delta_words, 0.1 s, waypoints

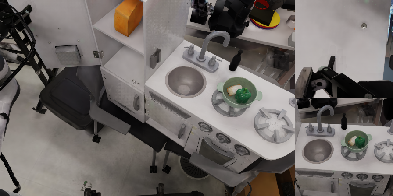R -431 537 687, 30 6 95, -95 0 30, 88. Camera 1064, 0 86 51, 100 0 0

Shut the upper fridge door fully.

R right 23 up 1 near 4 ccw 1 tipright 1
